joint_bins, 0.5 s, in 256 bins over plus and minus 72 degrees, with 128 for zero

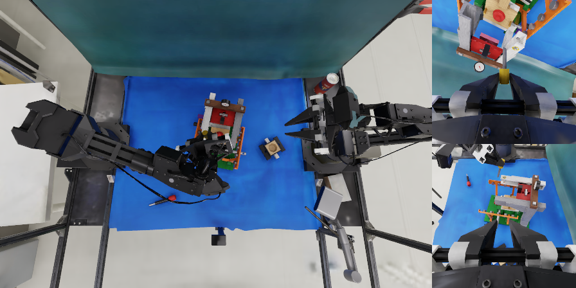R joints 1 -53 47 -1 40 1, 4 -200 310, 2 83 -56, 100 0 2, 20. L joints -19 20 -16 40 97 56, -7 36 258, 68 -4 -73, -20 95 -23, 16. Camera -147 15 801, 21 -2 -98, 2 -100 2

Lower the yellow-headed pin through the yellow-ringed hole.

128 128 128 128 128 128 83 125 136 133 143 135 141 0
